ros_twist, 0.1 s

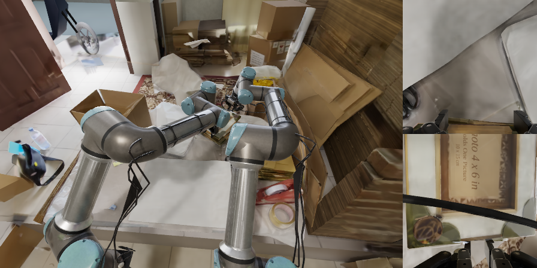R 885 -192 143, 21 17 -96, 55 79 26, 23. L 677 -42 126, -1 1 -100, 57 82 0, 88. Camera -93 -61 917, 69 4 -72, 7 -100 1

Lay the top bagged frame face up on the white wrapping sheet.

right_twist: {linear: {x: -0.009, y: 0.002, z: -0.002}, angular: {x: 0.00, y: 0.00, z: 0.00}}
right_gripper: {position: 0.022}
left_twist: {linear: {x: -0.005, y: 0.004, z: 0.002}, angular: {x: 0.00, y: 0.00, z: 0.00}}
left_gripper: {position: 0.088}
